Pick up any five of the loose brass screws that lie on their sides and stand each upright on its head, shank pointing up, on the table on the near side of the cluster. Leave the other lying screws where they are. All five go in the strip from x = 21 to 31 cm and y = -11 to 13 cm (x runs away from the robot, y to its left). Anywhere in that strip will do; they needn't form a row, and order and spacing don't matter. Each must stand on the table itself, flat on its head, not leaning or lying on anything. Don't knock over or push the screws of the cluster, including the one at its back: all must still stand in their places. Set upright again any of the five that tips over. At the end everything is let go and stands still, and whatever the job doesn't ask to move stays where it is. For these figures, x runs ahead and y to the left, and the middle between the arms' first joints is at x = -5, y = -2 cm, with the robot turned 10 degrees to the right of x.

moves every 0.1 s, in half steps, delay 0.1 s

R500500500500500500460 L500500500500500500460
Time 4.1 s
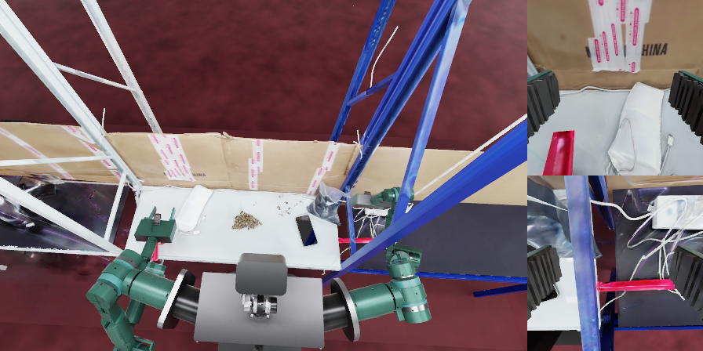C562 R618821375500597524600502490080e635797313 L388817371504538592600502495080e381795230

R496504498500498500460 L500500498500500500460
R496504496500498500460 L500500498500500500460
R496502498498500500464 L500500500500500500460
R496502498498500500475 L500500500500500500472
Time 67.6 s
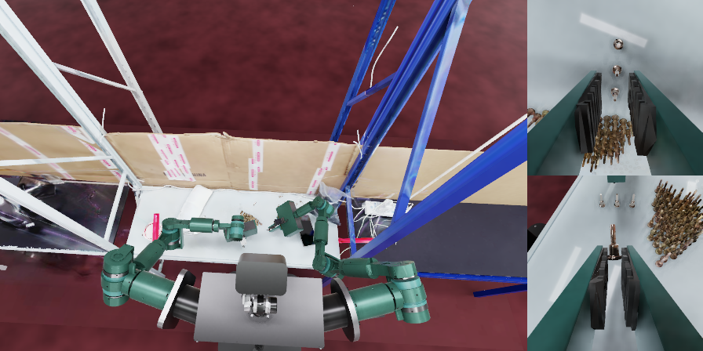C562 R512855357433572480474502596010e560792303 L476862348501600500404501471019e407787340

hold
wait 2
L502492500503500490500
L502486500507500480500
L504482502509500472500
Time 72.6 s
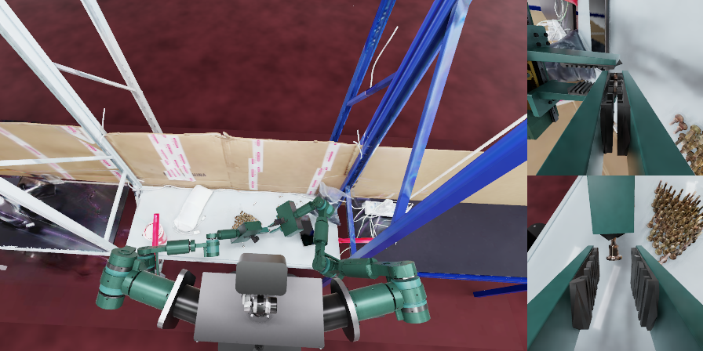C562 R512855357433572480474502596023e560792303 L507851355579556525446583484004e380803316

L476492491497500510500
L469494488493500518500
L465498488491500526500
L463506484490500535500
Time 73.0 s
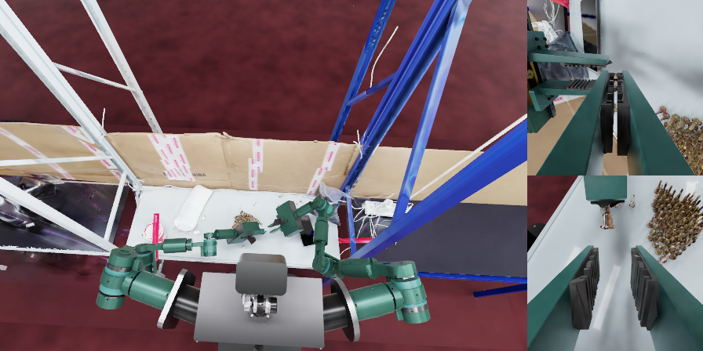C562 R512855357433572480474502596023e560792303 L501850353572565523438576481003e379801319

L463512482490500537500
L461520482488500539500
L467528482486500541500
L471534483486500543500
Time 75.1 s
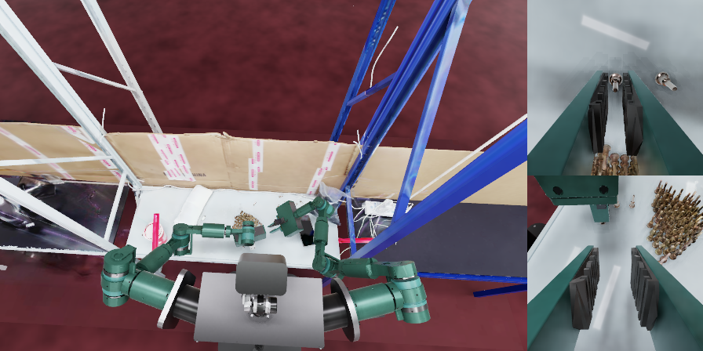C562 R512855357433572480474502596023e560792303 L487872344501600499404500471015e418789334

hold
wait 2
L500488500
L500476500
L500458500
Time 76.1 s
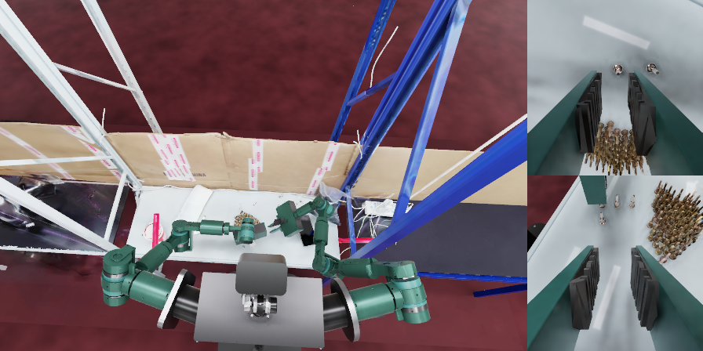C562 R512855357433572480474502596023e560792303 L487862344501600500404501471019e418786337

hold
R504506504500500496500e500498504
R512520509503496486500e498496508
R525538521511490473500e499492514
R540550536516488463500e497486520
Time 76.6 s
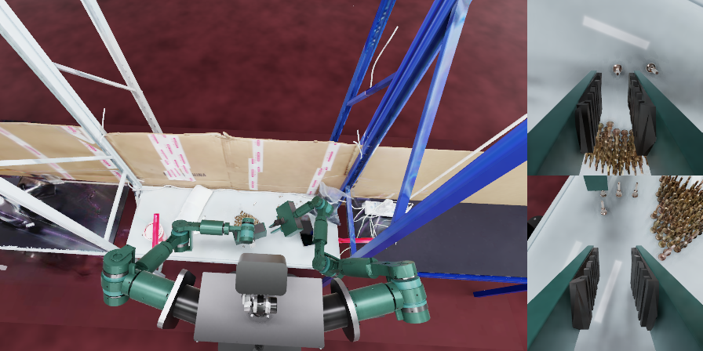C562 R513858357439577480471502596023e560791304 L487862344501600500404501471019e418787337

R557554549522484455500e495482526
R571548565526480451500e496480530
R580534580529476446500e498478532
R587516594535474446500e498478530
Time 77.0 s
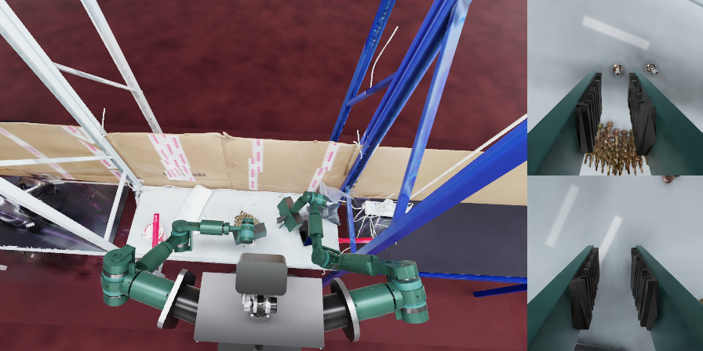C562 R527869369472595489458499591023e559787309 L487862344501600500404501471019e418787337

R585496604536474450500e495478526
R575480602534474454500e497478528
R561472593530476460500e497482520
R544472572523482471500e499486516
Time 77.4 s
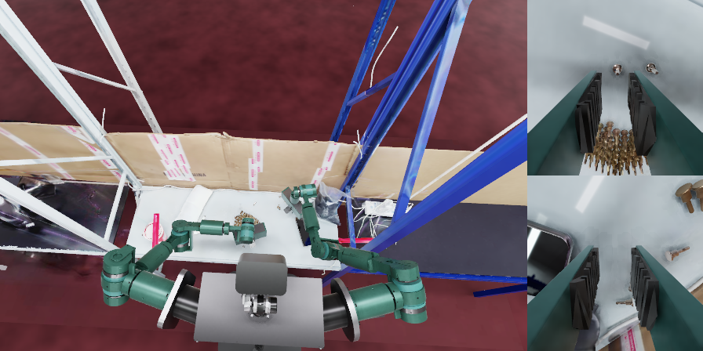C562 R544868390509599512440495580023e558783315 L487862344501600500404501471019e418787337

R522480543513490485500e501492510
R507492516504496496500e500496504
R502498504
hold
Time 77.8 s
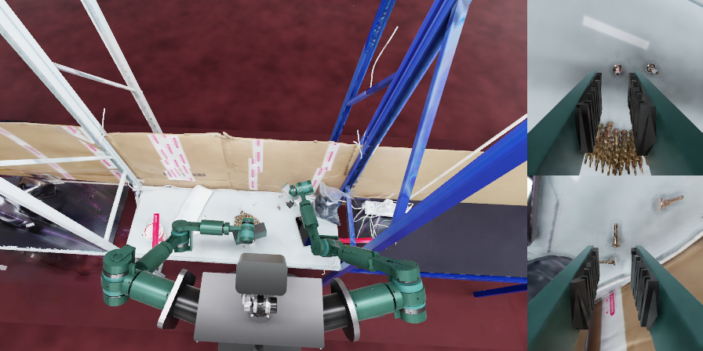C562 R548864398518596521434495575023e558781317 L487862344501600500404501471019e418787337

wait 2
R502514506e506498508
R507542516502500498500e521494529
R513560517e532490542
R515548513e528490537
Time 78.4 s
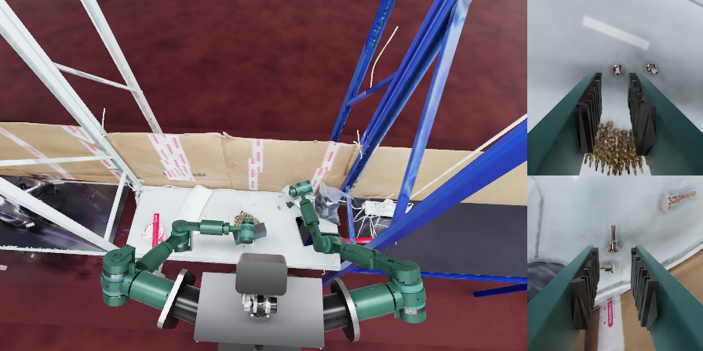C562 R549871400518596522434496575023e560780320 L487862344501600500404501471019e418787337

R508518508e513494517
hold
hold
hold
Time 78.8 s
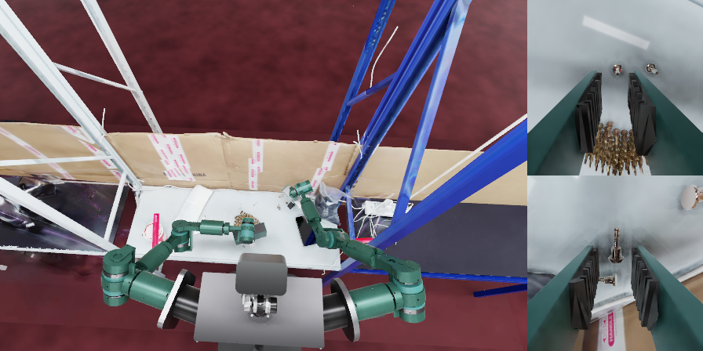C562 R550875400519596521434496575023e563779324 L487862344501600500404501471019e418787337

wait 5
R500500502500500502485
R500500504500500502485
R498502504502500500493
hold
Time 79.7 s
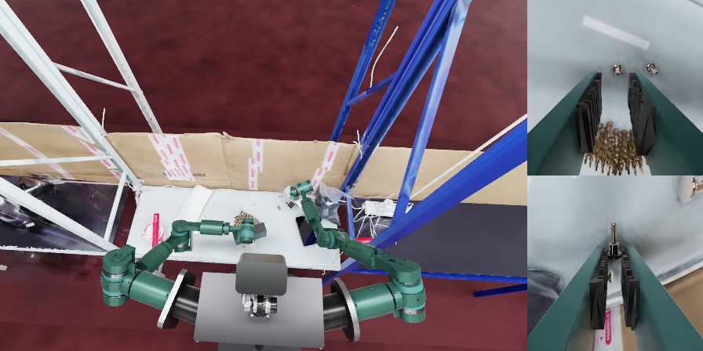C562 R551875402518596522434495575010e564780324 L487862344501600500404501471019e418787337

hold
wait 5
R498486498e494502492
R492456494e477506473
R487438485e466508460
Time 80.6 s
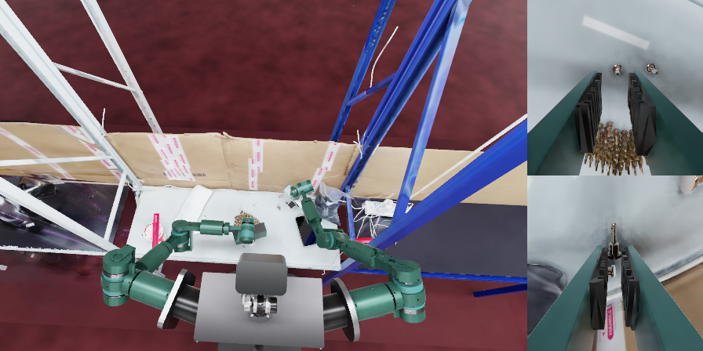C562 R551871401519596522434495575010e562780322 L487862344501600500404501471019e418787337

R487450483e472506465
R496480490e487502487
R500498498
R500500500
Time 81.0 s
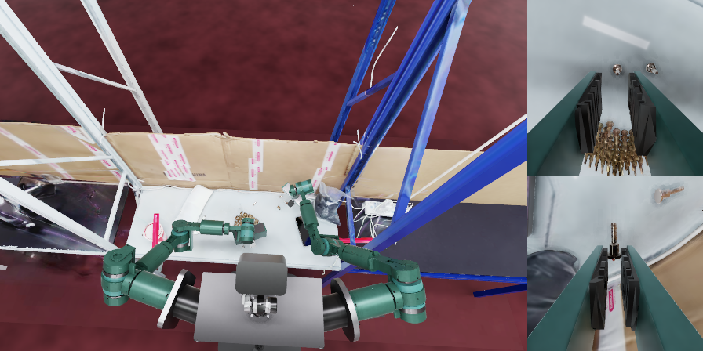C562 R549864399518596522434495575010e558781317 L487862344501600500404501471019e418787337

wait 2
R496502492498502504500e500502500
R480510469491510512500e502508492
R461518442483520525500e501514484
R442516423480526533500e503522472
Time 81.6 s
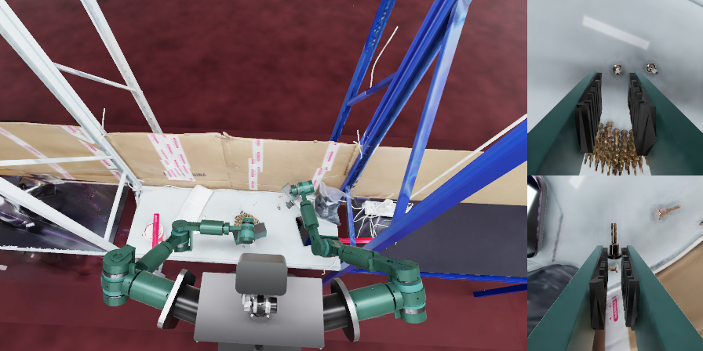C562 R545866393510598515441494580010e558783315 L487862344501600500404501471019e418787337

R427510408476528539500e504528466
R417496402472526545500e504530460
R413480402470524548500e504528460
R413466410472522547500e504526460
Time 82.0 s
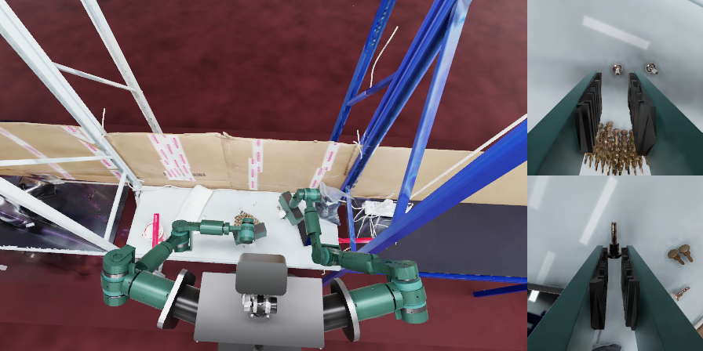C562 R530866375483598498458494591010e559788309 L487862344501600500404501471019e418787337

R424456420474518543500e504522462
R441454433480512537500e504518466
R458460452485508527500e503514474
R475474471491504516500e501508486
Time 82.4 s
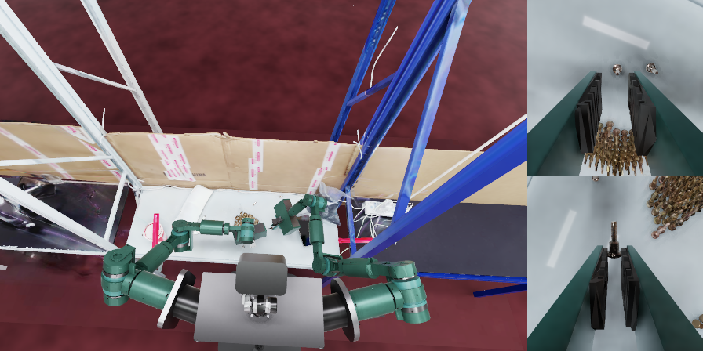C562 R515857359453587486470500595010e560792301 L487862344501600500404501471019e418787337

R492490490498500506500e500502494
hold
hold
hold
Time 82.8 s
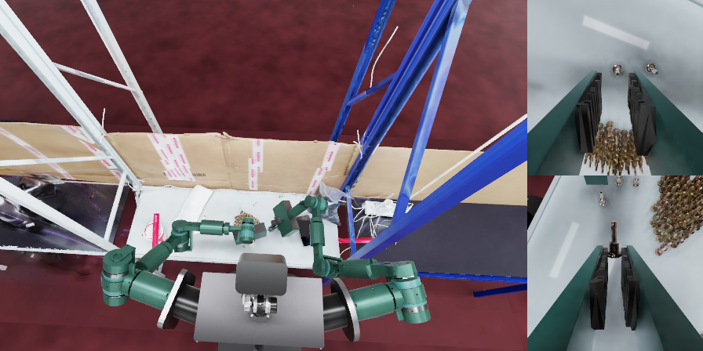C562 R512855357449584484471500596010e560793300 L487862344501600500404501471019e416787337

hold
L500494500504500492500
L500486500507500482500
L500480504509498474500
L502474506508500470500
L508470510510500465500
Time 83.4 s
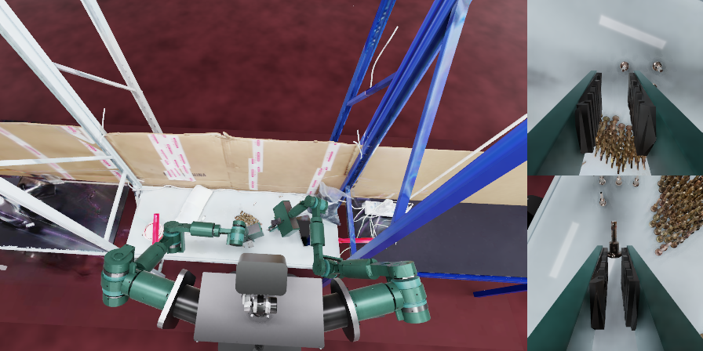C562 R512855357449584484471500596010e560793300 L487859345516599505406517471019e406790337

L513468513512498461500
L519468515512500457500
L523468517514500457500
L527474519514500457500
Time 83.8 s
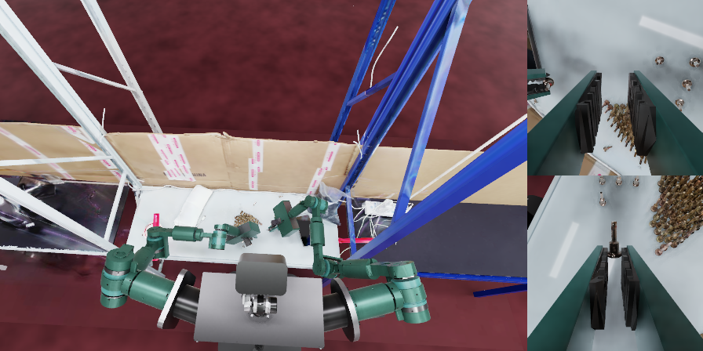C562 R512855357449584484471500596010e560793300 L492852348545588514416547474019e389795332

L531480518512500457500
L533488518512500459500
L533496518512500461500
L531504514507500480500
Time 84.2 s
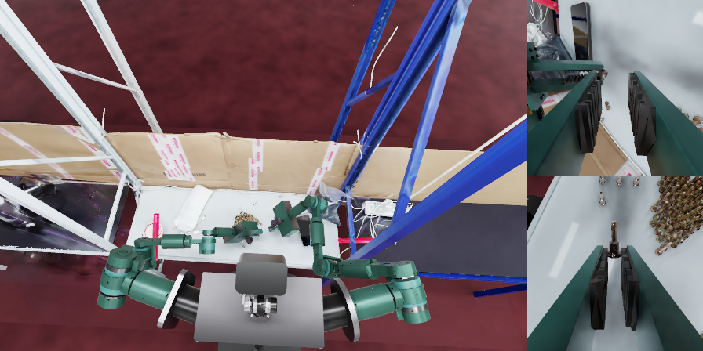C562 R512855357449584484471500596010e560793300 L500847352574564522439577481019e378799322

L531510510
L531510510
L524512509
L514506503
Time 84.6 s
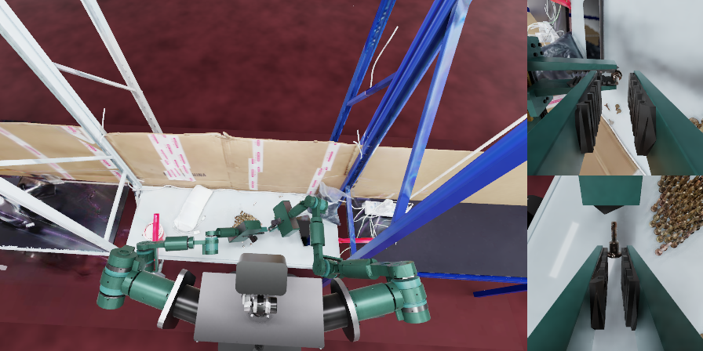C562 R512855357449584484471500596010e560793300 L505849355574563523440578482019e380801320

L504500500
hold
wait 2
L504504502
L508508502
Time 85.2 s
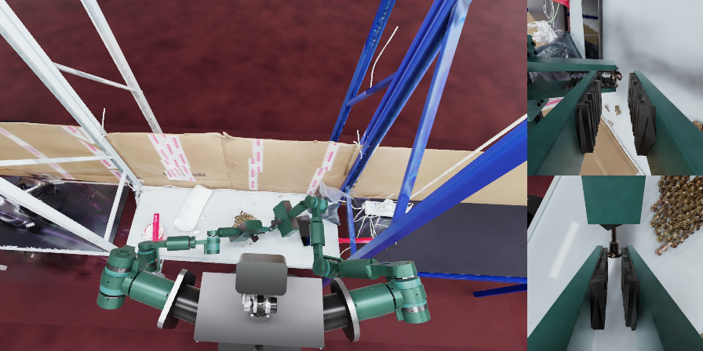C562 R512855357449584484471500596010e560793300 L506850355574563523440578482019e382801320

L508506502
L506502502
L502500500500500500487
L500500500500500500487
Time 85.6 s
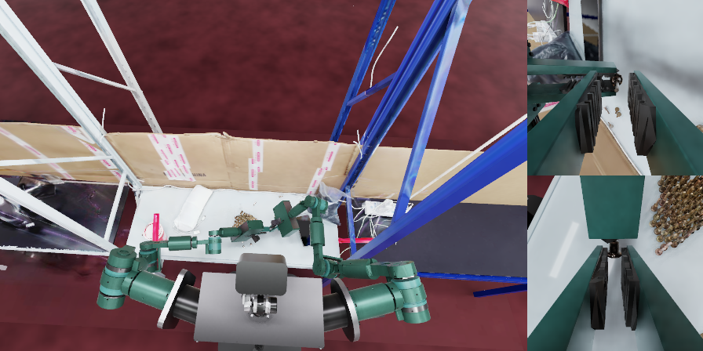C562 R512855357449584484471500596010e560793300 L507851355574563523440578482011e383801320

L500500500500500500495
hold
hold
hold
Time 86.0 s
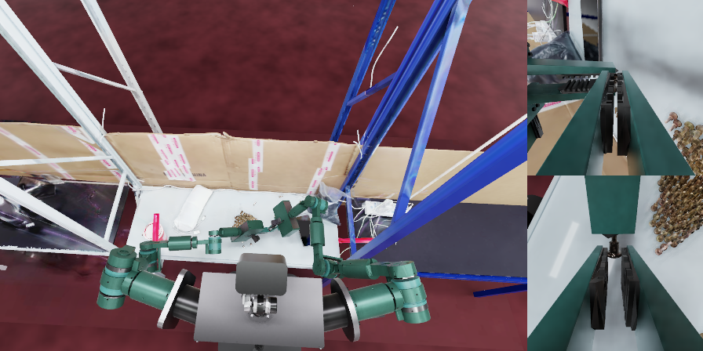C562 R512855357449584484471500596010e560793300 L507851355574563523440578482003e383801320

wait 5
R500500500500500500513
R500500500498500500513
R500500500500500500506
hold
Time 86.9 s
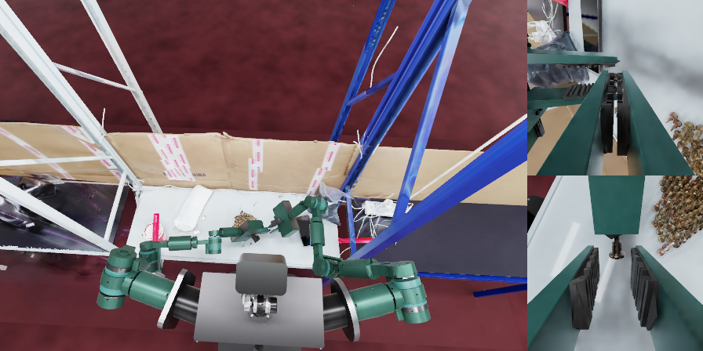C562 R512855356449584484471501596023e560793300 L507851355574563523440578482003e383801320

hold
hold
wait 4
L492496498
L484490495
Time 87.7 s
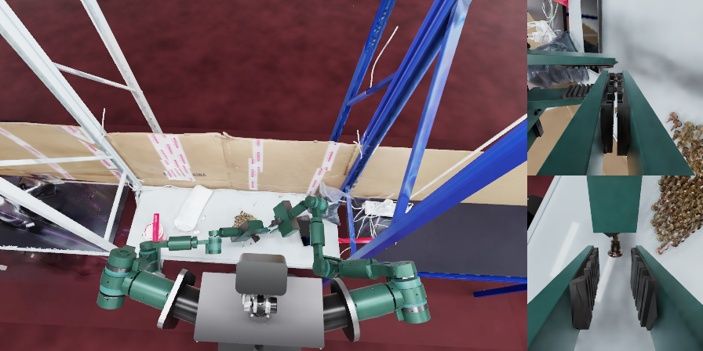C562 R512855357449584484471501596023e560793300 L507851355574563523440578482003e383801321

L476490495496500508500
L470494498495500516500
L464498498493500524500
L460504498490498531500
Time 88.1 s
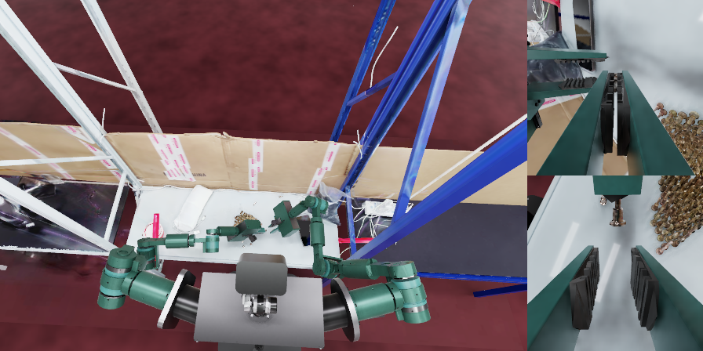C562 R512855357449584484471501596023e560793300 L502850354568570521433572480003e381799324

L458512500490500535500
L456520502490500537500
L460528502490500539500
L464534502488500539500
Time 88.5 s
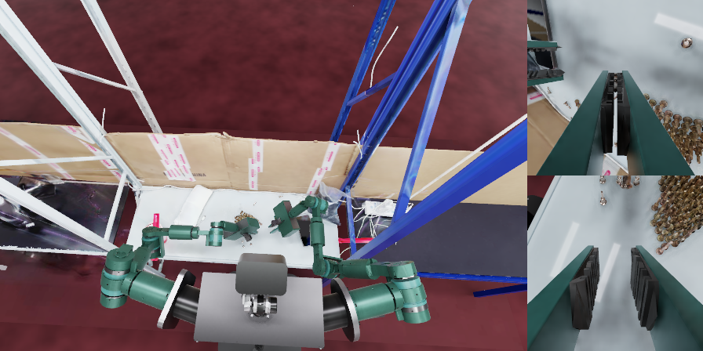C562 R512855357449584484471501596023e560793300 L492853354547587514417549474003e388793334

L470538504488500539500
L476542503488500539500
L484540501488502537500
L490538502490502537500
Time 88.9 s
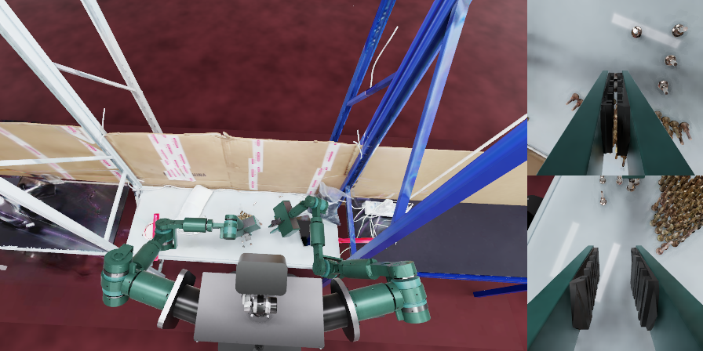C562 R512855357449584484471501596023e560793300 L485863354519598505406520471003e402788340

L496534502491500526500
L500530498495500516500
L498524498498500508500
L500516500
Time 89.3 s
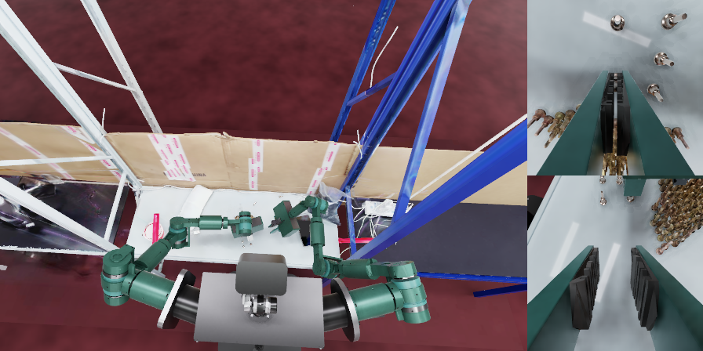C562 R512855357449584484471501596023e560793300 L484870355501600500405501470003e415785340

L500512500
L500508500
hold
hold
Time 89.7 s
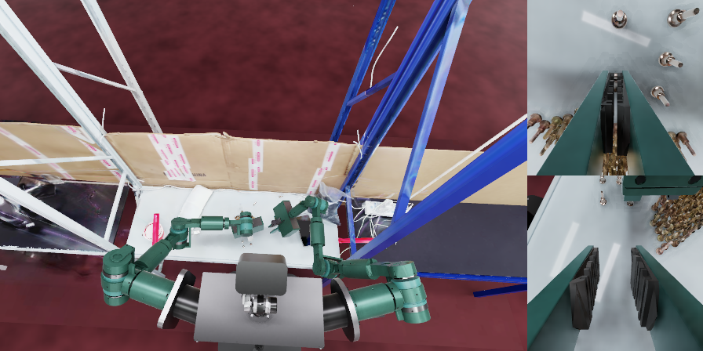C562 R512855357449584484471501596023e560793300 L484872355501600500405501470003e417785339

hold
hold
L498500498500500500516
L498500500500500500516
L500500500500500500508
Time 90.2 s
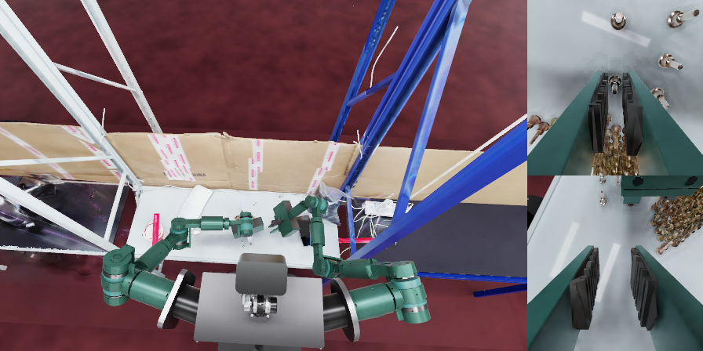C562 R512855357449584484471501596023e560793300 L484872355501600500405501470015e417785339

hold
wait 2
L500482500
L498464500
L494448500
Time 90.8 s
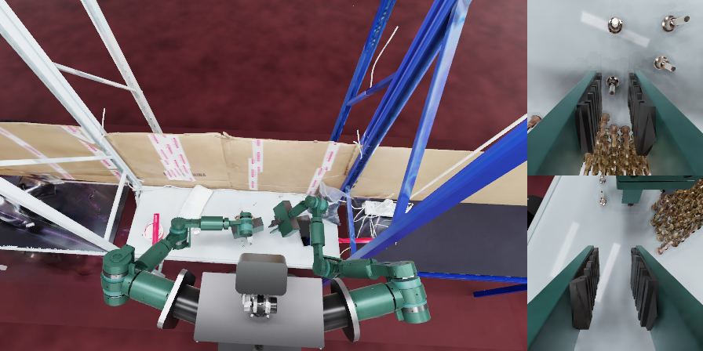C562 R512855357449584484471501596023e560793300 L483870354501600500404500471019e416785340

L490438499
L476440497
L464444496
L444456493
